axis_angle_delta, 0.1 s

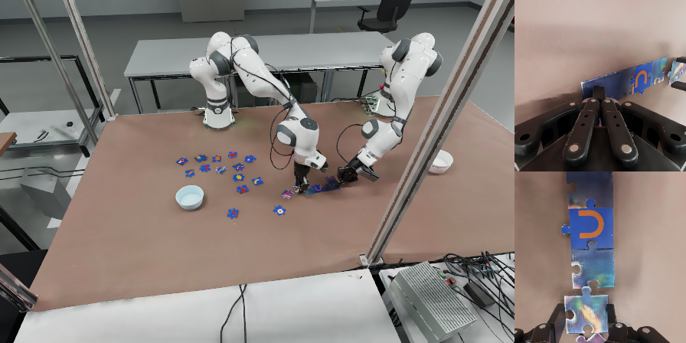R 595 -176 22, 1 0 -100, 100 9 1, 44. L 588 8 16, 1 -57 -82, 1 -82 57, 0. Camera 1492 -486 987, -73 9 -68, 12 99 0

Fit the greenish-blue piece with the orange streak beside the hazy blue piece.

right position: 0.7 0.5 0.1; rotation: 0.05 0.98 0.20 1.0; gripper: 0.4
left position: 0.0 -0.2 -0.5; rotation: -0.59 0.79 -0.18 0.2; gripper: 0.0
